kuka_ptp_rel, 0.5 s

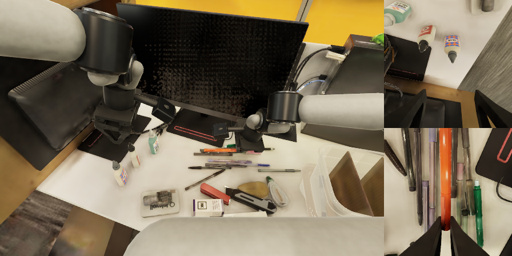R joints -59 49 -78 -118 11 53 -37, 435 -94 53, 15 14 -98, 99 -1 15, 9. L joints -116 59 -108 -123 18 47 -64, 360 224 219, 1 26 -97, -100 3 0, 55. Torso joints 560. Base. Camera 61 60 538, 69 0 -72, 0 -100 0

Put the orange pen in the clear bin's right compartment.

R: PTP_REL {A1 -14.50, A2 19.39, A3 -8.86, A4 -8.83, A5 -10.63, A6 -20.31, A7 -12.62}
R: GRIP(3.9)
L: GRIP(55.6)
SET_base({forward 0.0, left 0.0, turn_left 0.10})
